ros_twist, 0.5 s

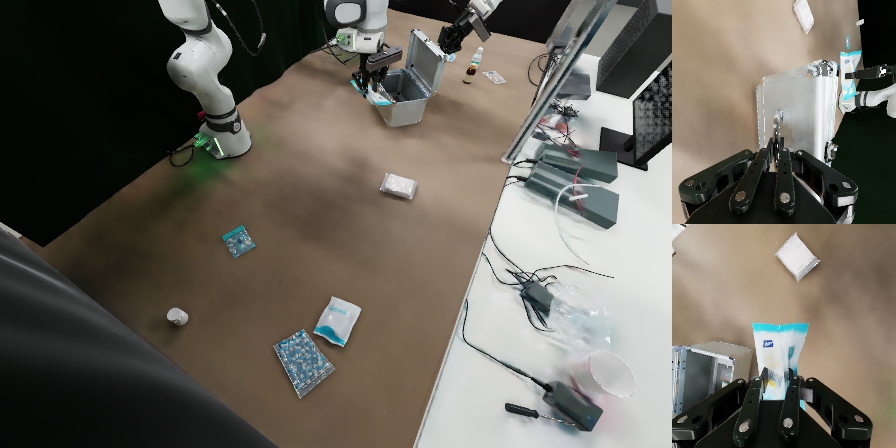R 432 -200 206, 6 7 -100, -51 -85 -9, 34. L 552 153 228, -44 -47 -77, -52 -56 64, 12. Camera 823 -1099 768, -28 49 -82, 86 52 1

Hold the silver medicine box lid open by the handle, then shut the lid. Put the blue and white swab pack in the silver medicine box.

right_twist: {linear: {x: 0.017, y: 0.237, z: -0.022}, angular: {x: 0.02, y: -0.01, z: -0.21}}
right_gripper: {position: 0.000}
left_twist: {linear: {x: 0.002, y: 0.002, z: 0.022}, angular: {x: 0.00, y: 0.00, z: 0.01}}
left_gripper: {position: 0.000}
